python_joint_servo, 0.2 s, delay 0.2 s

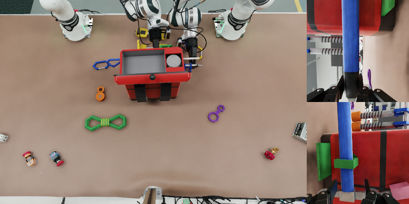R joints 103 36 -18 -118 -83 115 61, 269 31 118, 96 9 -26, 26 2 97, 54. L joints -76 34 -9 -151 96 86 -96, 295 245 90, 100 2 -5, -5 -3 -100, 29. Camera 863 31 1039, -33 -2 -94, -1 100 -2
right.servo_j([1.802, 0.627, -0.317, -2.066, -1.454, 2.004, 1.072])
right.gripper.move(0.054)
left.servo_j([-1.329, 0.586, -0.149, -2.635, 1.680, 1.503, -1.681])
left.gripper.move(0.029)

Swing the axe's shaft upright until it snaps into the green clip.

right.servo_j([1.774, 0.627, -0.290, -2.061, -1.435, 2.009, 1.059])
left.servo_j([-1.333, 0.569, -0.162, -2.703, 1.627, 1.468, -1.680])
left.gripper.move(0.000)
